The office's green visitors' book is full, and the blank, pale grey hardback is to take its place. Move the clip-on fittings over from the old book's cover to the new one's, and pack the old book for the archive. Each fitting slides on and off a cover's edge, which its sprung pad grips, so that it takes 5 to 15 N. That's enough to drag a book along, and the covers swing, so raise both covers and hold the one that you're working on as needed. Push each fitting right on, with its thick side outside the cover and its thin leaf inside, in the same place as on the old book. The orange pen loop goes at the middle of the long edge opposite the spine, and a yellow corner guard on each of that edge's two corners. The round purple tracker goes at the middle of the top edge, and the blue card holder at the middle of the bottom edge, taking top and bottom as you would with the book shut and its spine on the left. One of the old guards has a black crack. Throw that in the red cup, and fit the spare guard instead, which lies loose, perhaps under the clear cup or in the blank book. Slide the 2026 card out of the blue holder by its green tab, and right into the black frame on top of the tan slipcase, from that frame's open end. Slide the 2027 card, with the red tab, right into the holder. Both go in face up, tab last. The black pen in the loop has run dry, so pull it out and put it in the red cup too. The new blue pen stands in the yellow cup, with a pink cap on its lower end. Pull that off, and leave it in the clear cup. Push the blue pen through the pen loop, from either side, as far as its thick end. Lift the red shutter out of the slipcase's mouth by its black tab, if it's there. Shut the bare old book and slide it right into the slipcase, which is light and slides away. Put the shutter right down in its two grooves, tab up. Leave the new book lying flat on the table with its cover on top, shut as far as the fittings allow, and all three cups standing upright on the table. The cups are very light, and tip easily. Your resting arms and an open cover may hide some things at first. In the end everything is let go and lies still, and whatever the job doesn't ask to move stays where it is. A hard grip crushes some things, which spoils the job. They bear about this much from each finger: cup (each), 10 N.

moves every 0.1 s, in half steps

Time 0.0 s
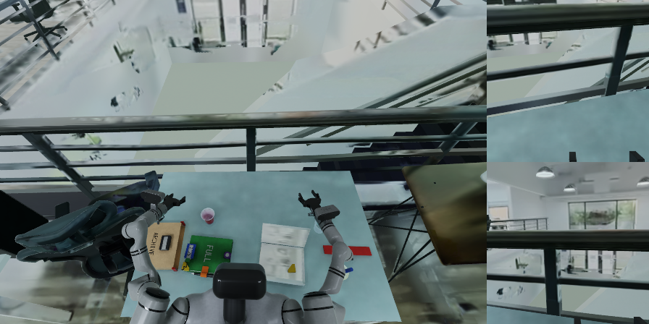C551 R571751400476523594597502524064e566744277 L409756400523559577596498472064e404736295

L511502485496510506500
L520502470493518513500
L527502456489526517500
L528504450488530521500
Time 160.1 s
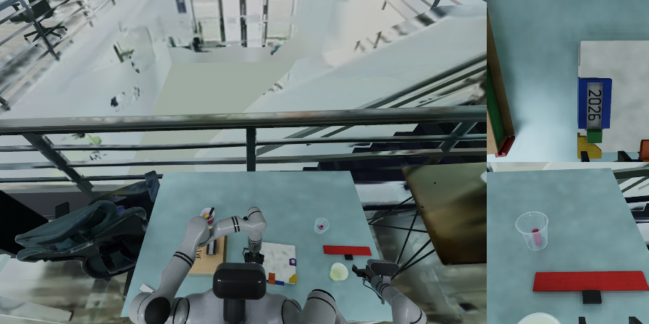C551 R623778321503581559600500496054e591710230 L504780323497597476599500487038e456696327

R500530556 L496550498
R502532560 L498552498
R500536558 L500544496
R502542554 L500536496
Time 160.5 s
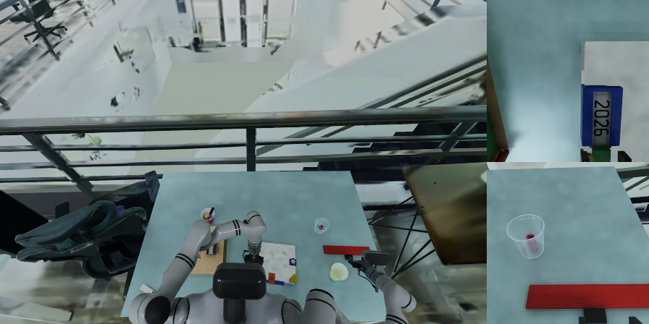C551 R624784330503581559600500496054e594714237 L503788323497597476599500488038e457700325

R499552540 L498522496498500500495
R498558528 L498510496498500500495
R495560518 L498504498498500500495
R495556516 L500502498498500500495
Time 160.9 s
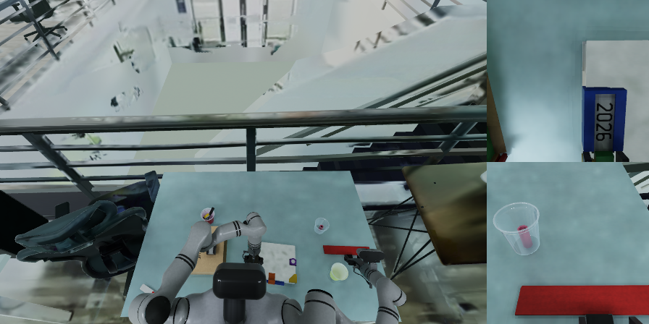C551 R625797336503581559600500496054e593721244 L503791323497597475599500487032e457701325

R495546514 L500502498498498500495e502488502
R495540512 L500500498500500500495e502486504
R497522508502500500460 L500498506502500500495
R496508504500500500460 L500500502500500500495
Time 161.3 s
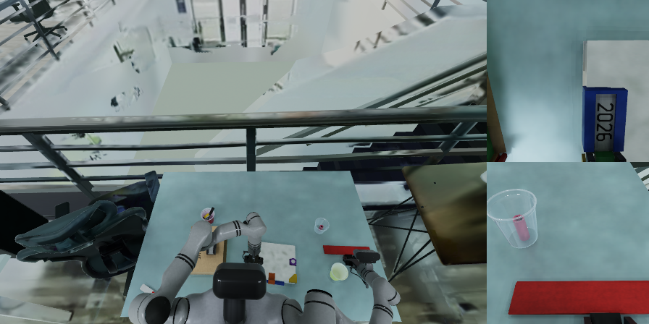C551 R624803337503580559600500496042e592724247 L503791323497597475599500488026e458700325

R498500502500500500460 L500500498498500500495
R498500502500500500465 L500500498500500500495
R498500502500500500465 L502500498500500500495
R498500502500498500465 L502500500500500500495
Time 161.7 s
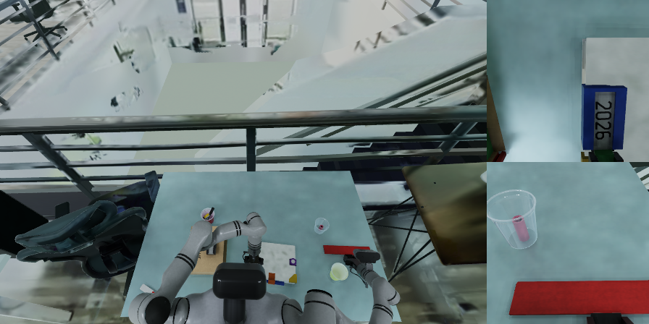C551 R624803338503580559600500496035e592724247 L503791322497597474599499488020e458700325

L498500502500500500495
L498502502502500500495
L500500502500500500495
R500470504 L497500482500500500508
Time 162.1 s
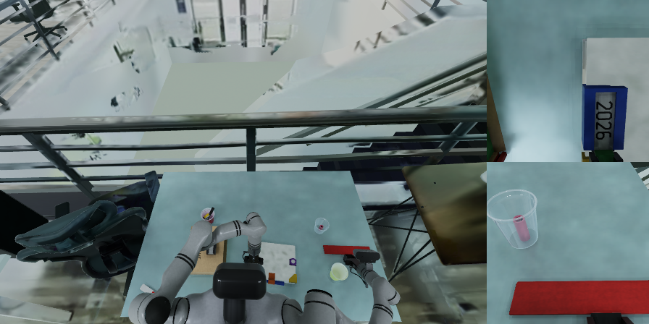C551 R624802338502581559600500496035e592724247 L503791322497597475599500488019e457700325

R499440508 L495498462
R504452506 L496498468
R506454500 L496498478
R502442500 L496500474
